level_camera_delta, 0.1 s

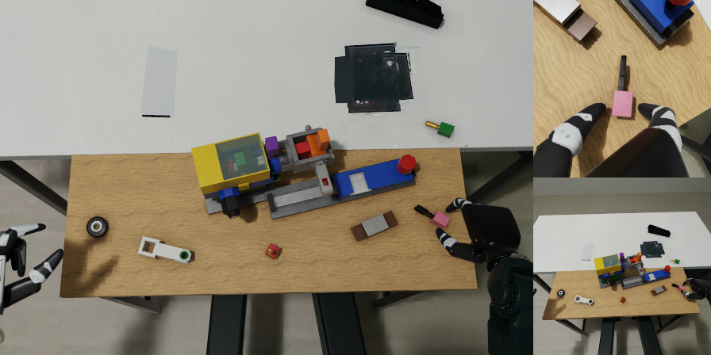R 325 997 223, -42 86 29, 46 -7 89, 32, tips 8 70 188, 24 122 187, 7 87 132, -14 98 127, -34 112 121. L -309 788 147, 83 0 55, -46 -54 70, 36, tips 10 98 185, 0 140 196, 15 94 146, 37 102 140, 57 114 131. Camera 1017, 0 96 29, 100 0 0

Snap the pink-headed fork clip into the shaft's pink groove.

R495506502500501502507t500500500i500500500r500500500 L500500500500500500506t500500500i500500500
